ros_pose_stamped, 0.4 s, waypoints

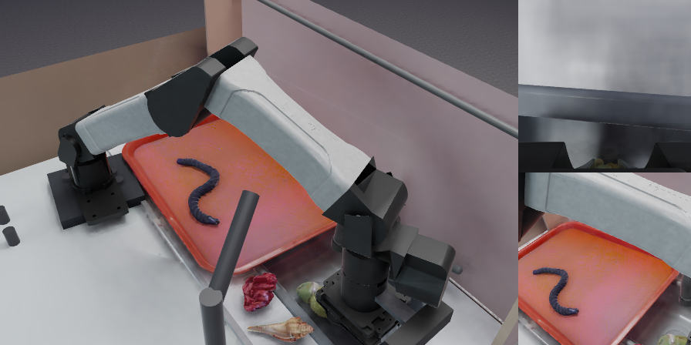R 256 -388 -43, 9 -2 -100, -98 -16 -9, 23. Camera -44 -704 557, 36 69 -63, 88 -47 0
pose: {position: {x: 0.2558, y: -0.3878, z: -0.0433}, orientation: {x: -0.760, y: 0.648, z: -0.041, w: 0.024}}
gripper: {position: 0.0232}

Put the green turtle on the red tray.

pose: {position: {x: 0.2630, y: -0.3992, z: -0.0278}, orientation: {x: -0.766, y: 0.640, z: -0.056, w: 0.015}}
gripper: {position: 0.0157}
